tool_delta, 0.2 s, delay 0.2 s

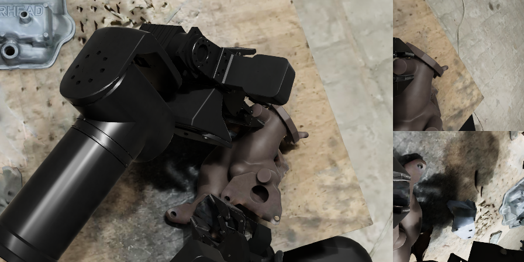R 115 780 54, -28 68 67, 57 -45 69, 33. L 181 760 203, 66 74 -12, -31 12 -94, 23. Camera 851, 12 97 22, 99 -12 0

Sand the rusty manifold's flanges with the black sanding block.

R502489507499500499467 L500500500500500500477
